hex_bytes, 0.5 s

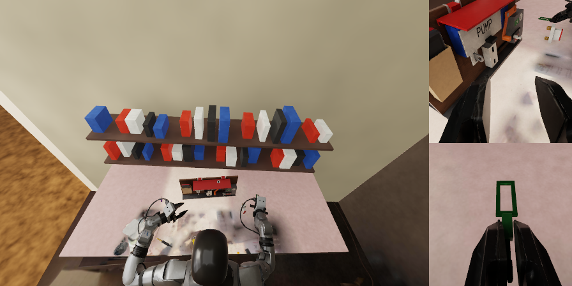R 300 983 438, 17 56 81, 98 -2 -19, 8. L -135 860 353, 78 26 57, 58 7 -81, 38. Camera 1021, 2 72 70, 100 -3 0

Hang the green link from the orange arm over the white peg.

7FB78275D9757F1707FFF8118949076AF70D8BE877
